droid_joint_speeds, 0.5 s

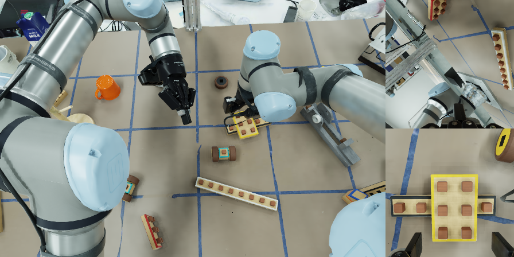R joints 98 -66 102 -127 -90 -185, 567 -159 70, -1 0 -100, -23 97 0, 81. L joints -102 -139 -48 -149 64 -59, 469 21 225, -90 -26 -35, 44 -57 -70, 0. Camera 177 -20 802, 42 4 -91, -2 -100 -5

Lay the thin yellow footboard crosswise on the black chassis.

[0.00, 0.04, 0.03, -0.07, 0.00, 0.00, 0.07, 0.00, 0.00, 0.00, 0.00, 0.00, 0.00, 1.00]
